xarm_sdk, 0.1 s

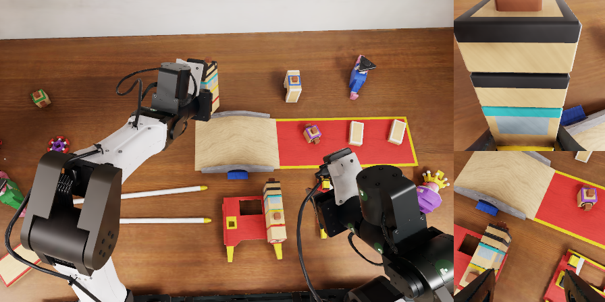R 216 -156 203, 60 25 -76, 39 -92 0, 50. L 487 72 95, 63 -36 -68, -31 -93 21, 31. Camera 66 30 793, 36 -1 -93, -3 -100 0
right.set_servo_cartesian([215.6, -156.2, 202.8, -179.9, -40.9, 22.6])
right.set_gripper_position(454)
left.set_servo_cartesian([486.9, 71.7, 95.2, 163.1, -44.4, -6.3])
left.set_gripper_position(287)

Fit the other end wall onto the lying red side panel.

right.set_servo_cartesian([215.5, -156.2, 202.6, -179.9, -40.9, 22.6])
right.set_gripper_position(457)
left.set_servo_cartesian([438.7, 30.2, 137.0, 156.8, -34.6, -1.7])
left.set_gripper_position(0)
